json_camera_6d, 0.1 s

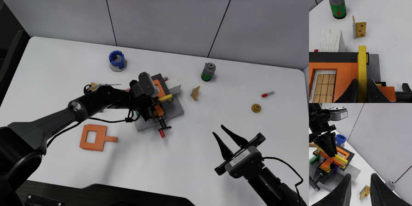R 175 80 621, -52 -69 50, 73 -67 -16, 21. L 4 -8 802, 67 3 75, 38 85 -37, 9. Camera 870, 0 -38 -92
{"right": {"position": [0.175, 0.080, 0.621], "rotation": [-0.443, -0.286, -0.850, 0.729, -0.667, -0.156], "gripper": 0.021}, "left": {"position": [0.004, -0.008, 0.802], "rotation": [0.641, -0.530, -0.555, 0.381, 0.848, -0.369], "gripper": 0.009}}

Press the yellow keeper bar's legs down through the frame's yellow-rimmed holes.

{"right": {"position": [0.175, 0.080, 0.621], "rotation": [-0.443, -0.286, -0.850, 0.729, -0.667, -0.156], "gripper": 0.021}, "left": {"position": [0.005, -0.002, 0.812], "rotation": [0.649, -0.529, -0.547, 0.376, 0.848, -0.374], "gripper": 0.000}}
